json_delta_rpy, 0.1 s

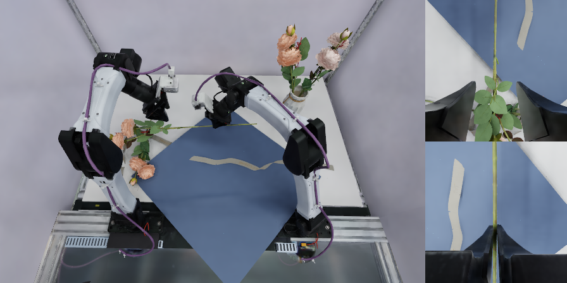R 352 26 142, -3 61 -80, 100 4 0, 5. L 341 194 235, 3 -71 -70, -100 -7 2, 51. Camera -114 15 842, 49 2 -87, 3 -100 -1

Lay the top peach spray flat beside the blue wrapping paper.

{"right": {"position": {"x": 0.1, "y": 0.1, "z": 0.7}, "grip": 0.00}, "left": {"grip": 0.54}}
